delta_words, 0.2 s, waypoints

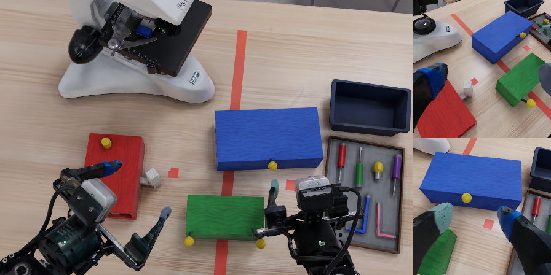R 136 766 211, -14 49 86, 99 -1 17, 51. L -93 692 182, 64 35 69, 74 -1 -68, 93. Camera 890, 0 94 35, 100 0 0

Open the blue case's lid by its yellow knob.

R left 8 down 6 away 7 tipnear 1 cw 2 close 15
